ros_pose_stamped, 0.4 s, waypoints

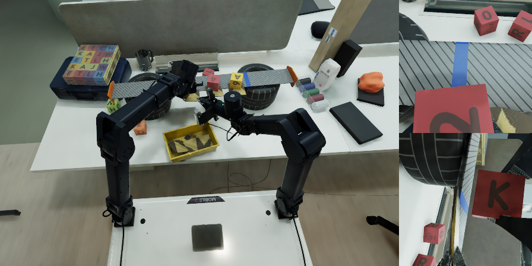R 419 -1 169, 67 71 -21, 14 16 98, 0. L 466 74 201, 73 8 -68, 10 -100 -2, 45. Camera -197 9 858, 55 0 -84, -4 -100 -3
right_pose: {position: {x: 0.4194, y: -0.0011, z: 0.1688}, orientation: {x: 0.284, y: 0.725, z: 0.583, w: 0.232}}
right_gripper: {position: 0.0000}
left_pose: {position: {x: 0.4660, y: 0.0738, z: 0.2010}, orientation: {x: -0.916, y: -0.041, z: -0.399, w: 0.026}}
left_gripper: {position: 0.0450}

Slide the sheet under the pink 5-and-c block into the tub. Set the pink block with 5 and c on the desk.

right_pose: {position: {x: 0.3230, y: 0.0071, z: 0.1383}, orientation: {x: 0.221, y: 0.851, z: 0.456, w: 0.136}}
left_pose: {position: {x: 0.4090, y: 0.1457, z: 0.1724}, orientation: {x: -0.909, y: -0.006, z: -0.417, w: -0.002}}
left_gripper: {position: 0.0304}
